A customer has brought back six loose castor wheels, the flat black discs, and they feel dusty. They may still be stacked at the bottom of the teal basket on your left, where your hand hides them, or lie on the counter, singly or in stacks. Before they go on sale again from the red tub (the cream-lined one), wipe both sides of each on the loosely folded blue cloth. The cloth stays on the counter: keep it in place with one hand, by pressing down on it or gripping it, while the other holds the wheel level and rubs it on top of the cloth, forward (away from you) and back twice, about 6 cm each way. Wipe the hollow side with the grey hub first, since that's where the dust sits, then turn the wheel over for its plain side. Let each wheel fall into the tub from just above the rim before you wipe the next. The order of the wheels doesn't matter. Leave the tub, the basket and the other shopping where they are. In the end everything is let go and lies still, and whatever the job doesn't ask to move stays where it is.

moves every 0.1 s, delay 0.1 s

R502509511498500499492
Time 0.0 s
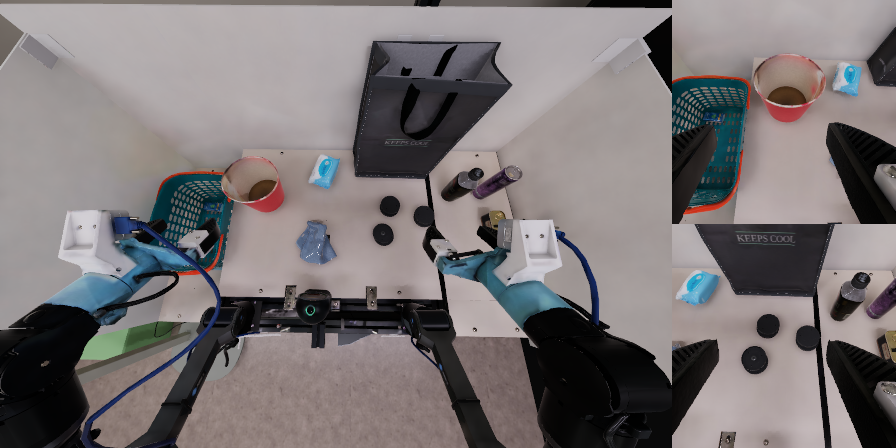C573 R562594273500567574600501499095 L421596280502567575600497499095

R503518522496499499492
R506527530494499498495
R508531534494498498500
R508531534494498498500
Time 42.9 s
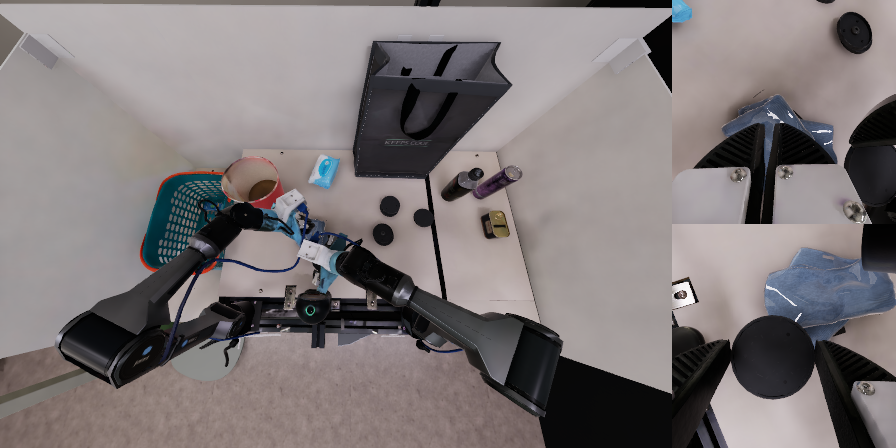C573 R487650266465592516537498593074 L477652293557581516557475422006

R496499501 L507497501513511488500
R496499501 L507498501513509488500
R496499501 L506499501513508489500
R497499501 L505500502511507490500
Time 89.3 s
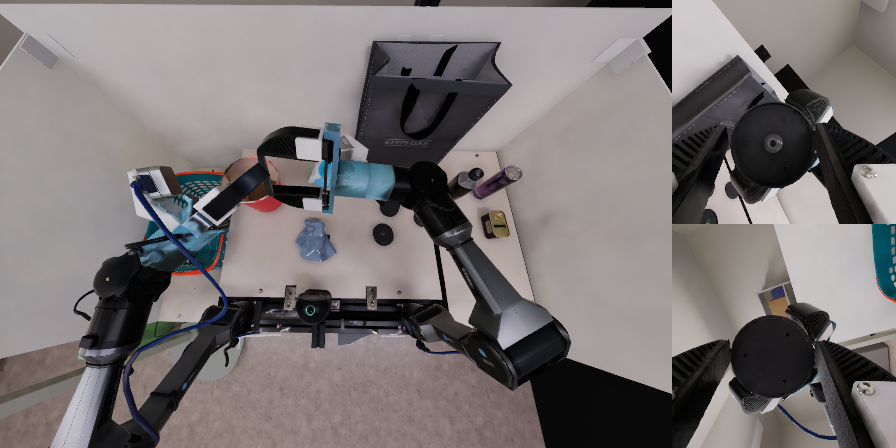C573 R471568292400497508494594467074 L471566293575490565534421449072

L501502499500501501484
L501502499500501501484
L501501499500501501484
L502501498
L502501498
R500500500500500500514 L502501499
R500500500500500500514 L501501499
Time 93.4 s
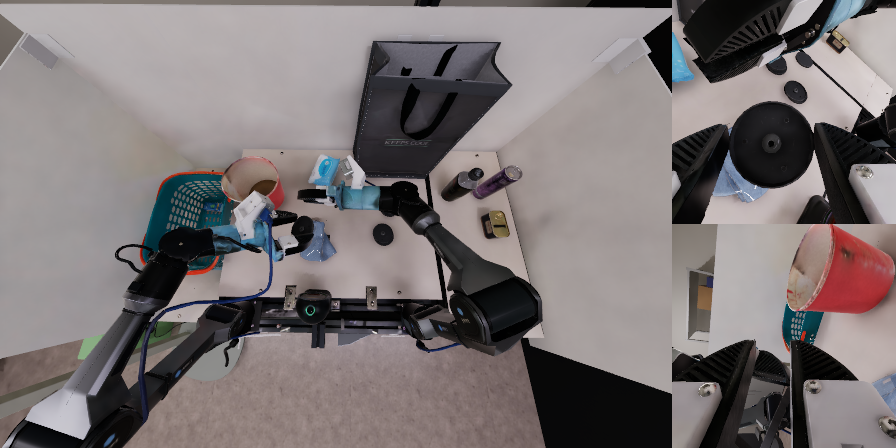C573 R477617302404525512527593526029 L477624282574562527556466424072

R510554500513496487500 L498545486503517520490
R512554499513495487500 L496544486504518520490
R512553498513494488500 L495542486505518520490
R513551496513494489500 L493539487505518519490
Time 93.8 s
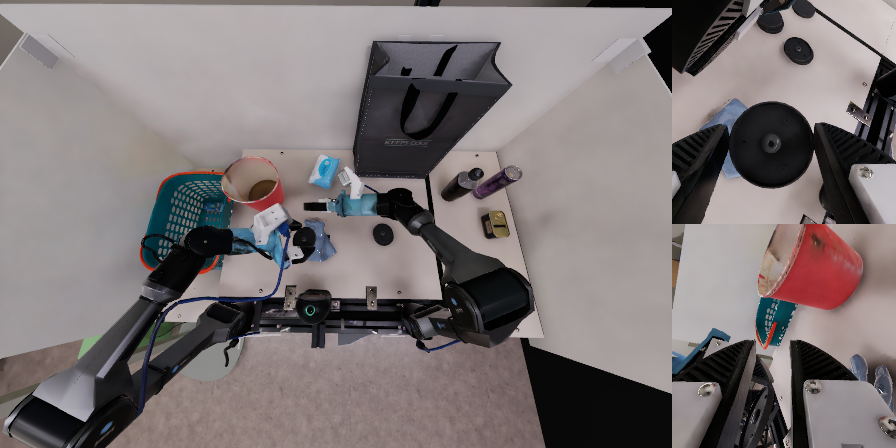C573 R480631301407534510535584541029 L476637277563576516546480413072

R513547495512494490500 L493535489505517517490
R511536497509496492500 L494526492503513513490
R510531498507496493500 L495522494503511511490
R509527498506497494500 L495519495503510509490
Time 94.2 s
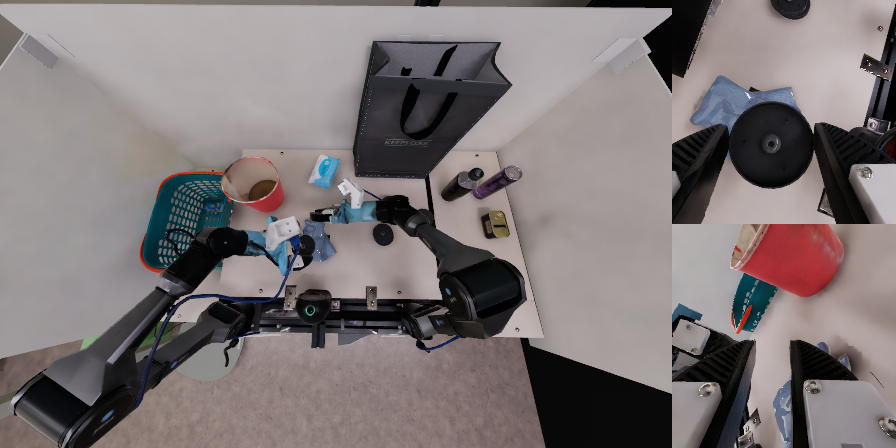C573 R482641300409540509539576553029 L473646274552585509534489407072

R509527497505497494500 L495517495503509509490
R509525497504497494500 L496516496503508508490
R507519498503498496500 L497512497502506505490
R507517498502499496500 L497510497502505504490
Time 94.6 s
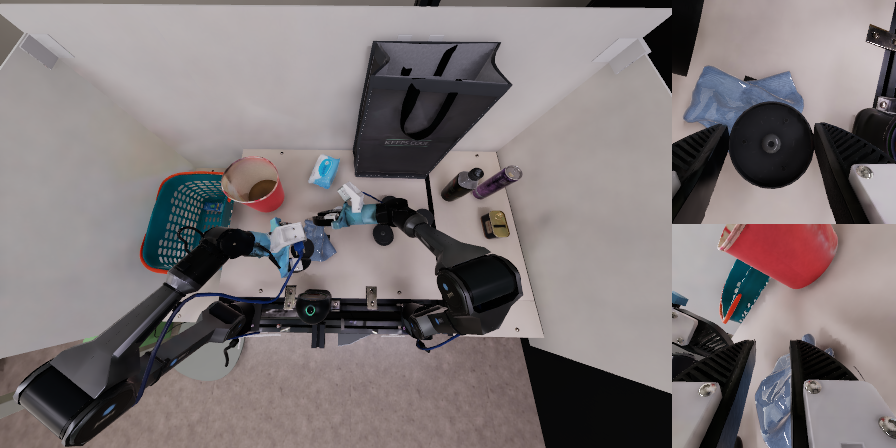C573 R484646299410543508539571559029 L472649273547588507526494404072

R507517498502499497500 L497509497502504504490
R507517499501499497500 L497510497502505505490
R507517499501499497500 L497510498501505505490
R506516499501499497500 L498511498501505505490
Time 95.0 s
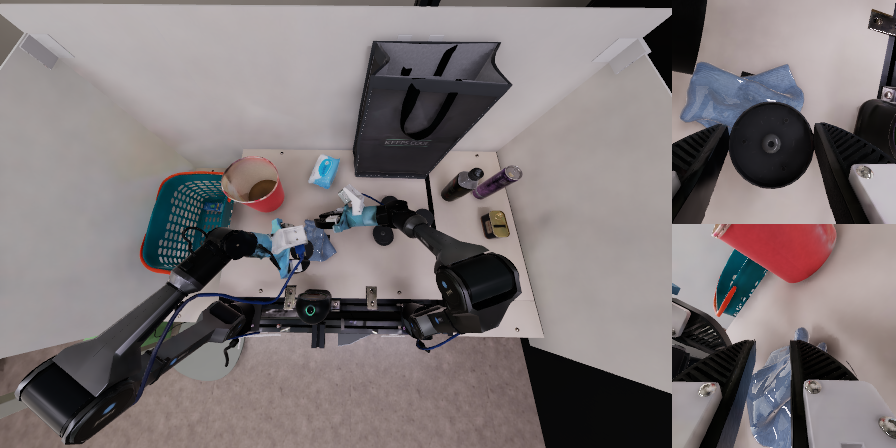C573 R485649298411544508539568562029 L471651273544590507523496403072

R506515499501499497500 L498509498501504504490
R505512499 L499506498501503503490
R504510500 L499504499
R504509500 L499503500
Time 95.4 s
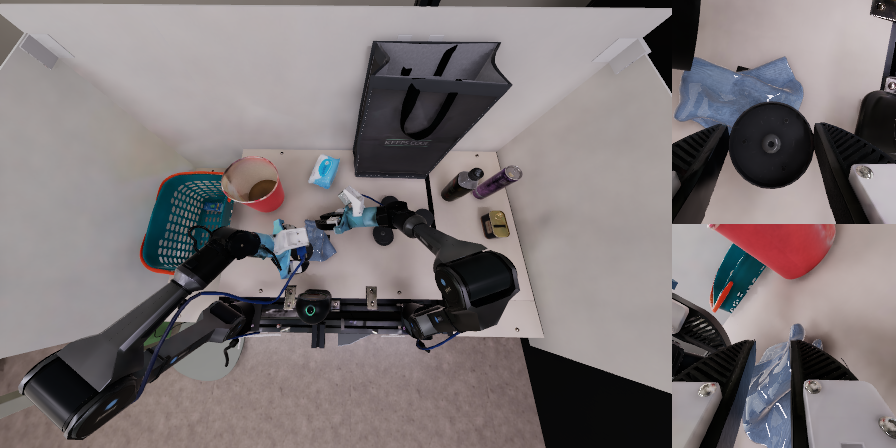C573 R485650298411545508539566564029 L471653272542591506520497402072

R504509500 L500503500
R504509500 L500503500
R503508499 L500502500
R502505499
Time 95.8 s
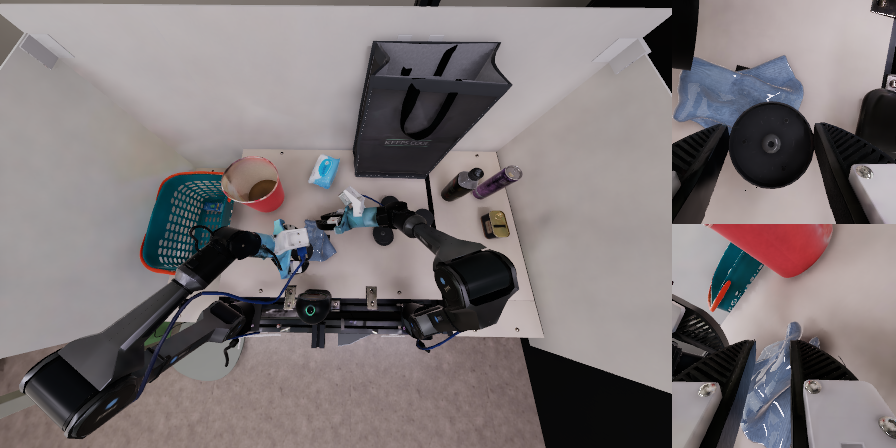C573 R486652298412546508540567563029 L471653272541591506519498402072

R501502499
hold
hold
hold
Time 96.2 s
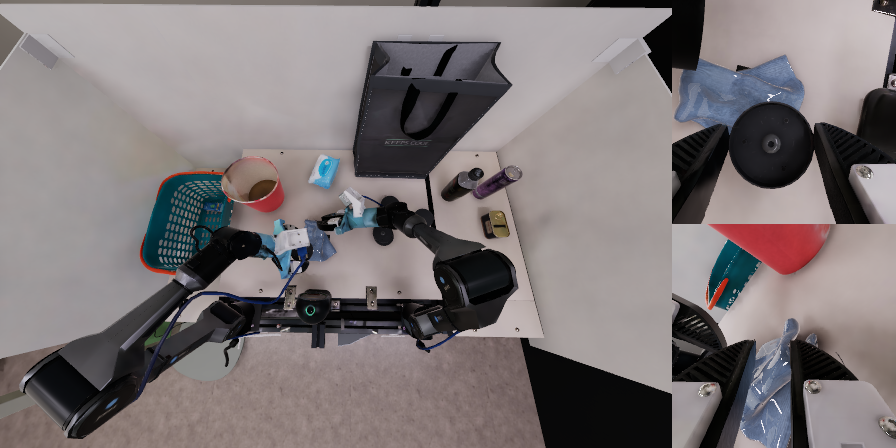C573 R486652298412547508541567563029 L470653272541591506519498402072

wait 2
R502500504500499500500 L504500504500502500490
R504500508501497500500 L508500508500504501490
R503505507 L508504507500503501490
R500507504 L506506505
R498509501 L503509503
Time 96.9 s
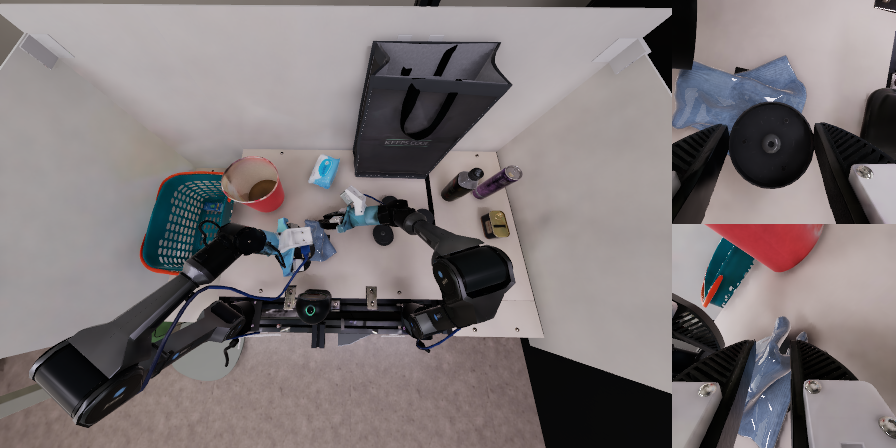C573 R488656299413548506541566563029 L472655274539592504517497401072

R497508500 L501511502
R497504501 L501509501
R497502501 L502507500
R498503500 L502506500
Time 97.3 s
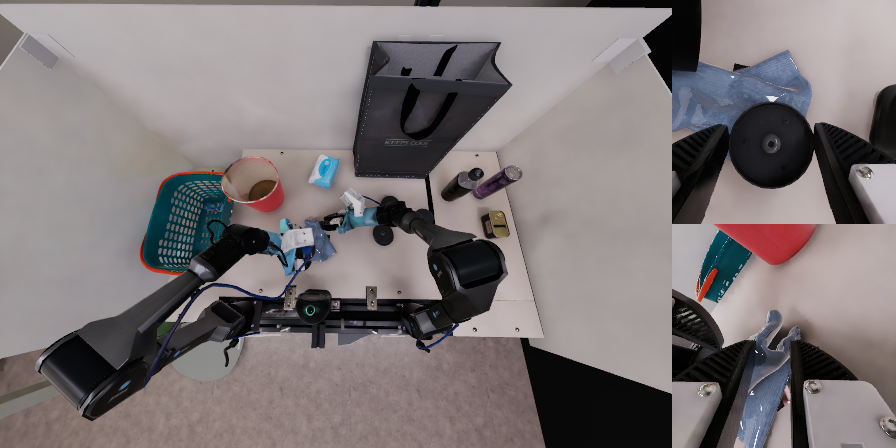C573 R488659299413548506540565565029 L472659274539592504516498401072

R498503500 L502506500
R498505499 L502506500
R499508499 L502505500
R500508499 L502504500
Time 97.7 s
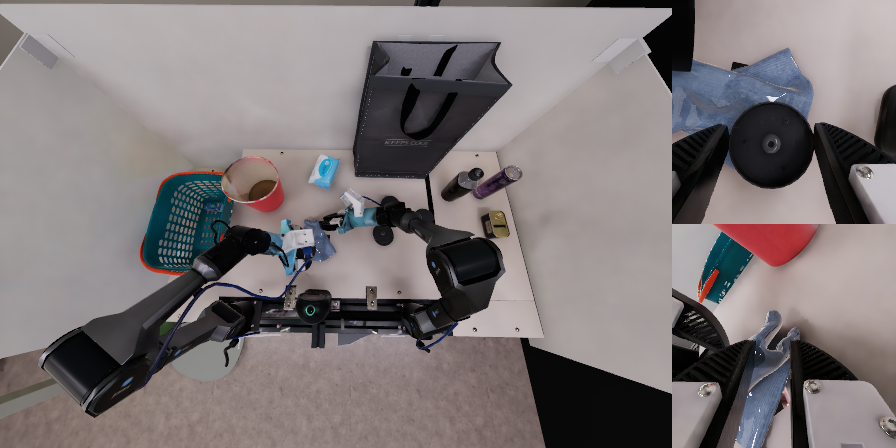C573 R487659300412546506539565565029 L472661274539592505516498401072

R500508499 L502503500
R500508499 L501502499
R500508499 L501502499
R500508499 L501502499
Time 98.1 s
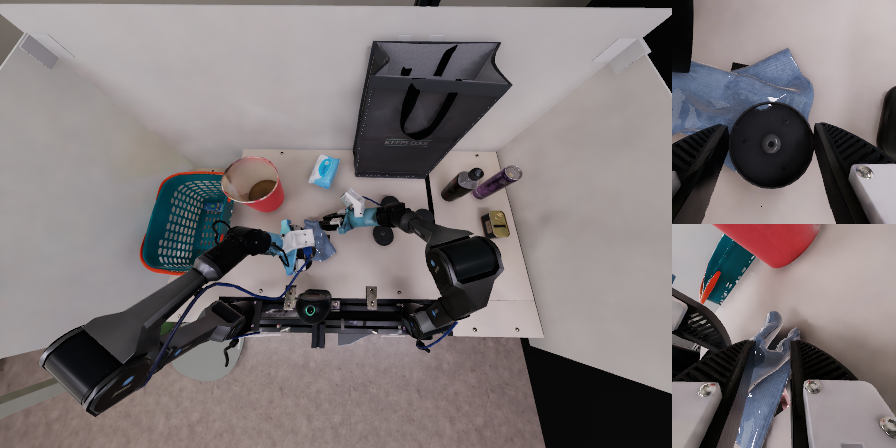C573 R487659300411545506538566565029 L472661274539592505515499401072

R500508498 L501502499
R500508498 L501502499
R501507499 L501502499
R502507499
R502507499
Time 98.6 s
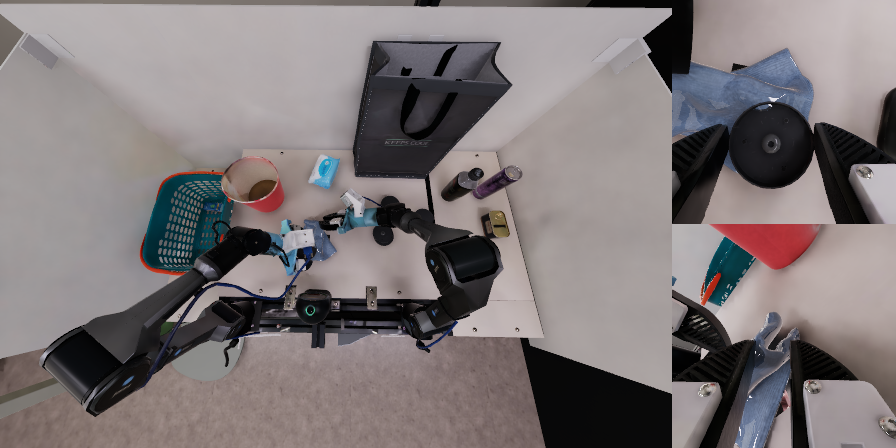C573 R487659300411545506538566565029 L473661274540592505516499401072

R501506499
R501506499
R502506499
R502506499
R501506499
R501506499
R502506499
R502506499
R501506499 L499502499
R501506499 L499503499
R501506499 L499503500
R501506499 L499503500
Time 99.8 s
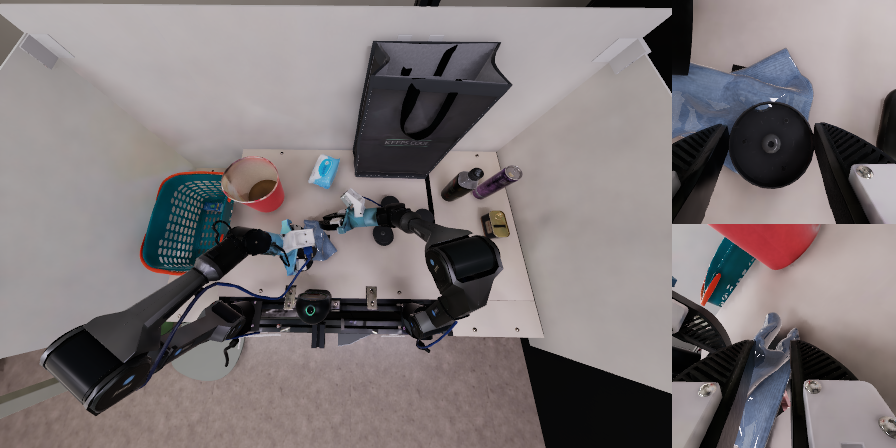C573 R487659300411545506538566565029 L473661274540591505516498401072

R502506499 L499503499
R501506499 L499503499
R501506499 L499503499
R501506499 L499503499
R502506499 L499503499
R502506499 L499503499
R501506499 L499503499
R501506499 L499503499
R502506499 L499503499
R502506499 L499503499
R501506499 L499502499
R502506499 L498501508
R502506499 L497500516
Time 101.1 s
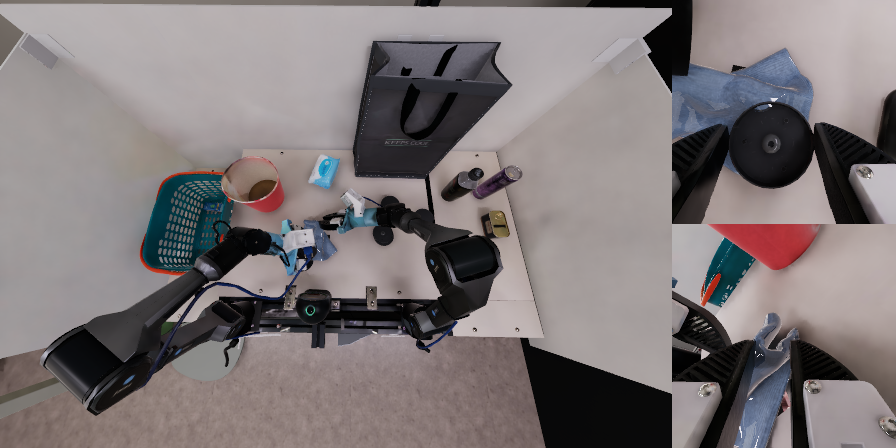C573 R487659300411544506538566564029 L473662274541591505516498401072

R501506499 L496499524
R501506499 L496499529
R501506499 L496498533503498500490
R501506498 L496497535505496500490
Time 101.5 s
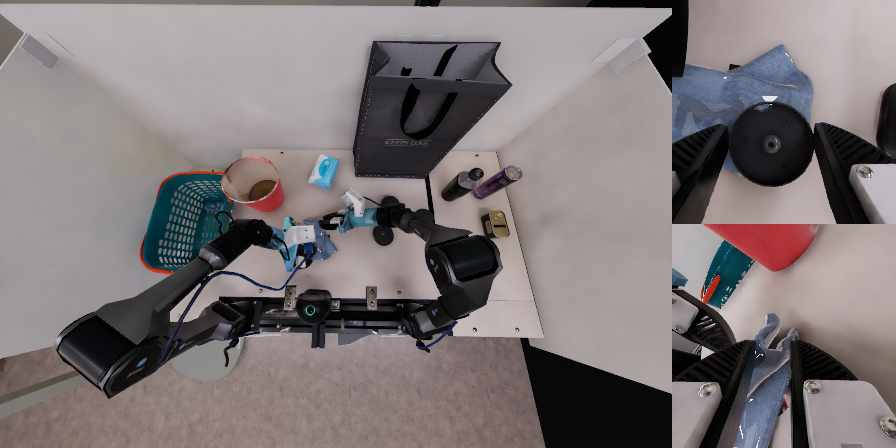C573 R487659300411544507538567564029 L472663276540592497511492401072

R501505498 L496496535506496500490
R501505497 L497495532506496499490
R501505497 L497494529506497499490
R501505498 L498493527506497499490
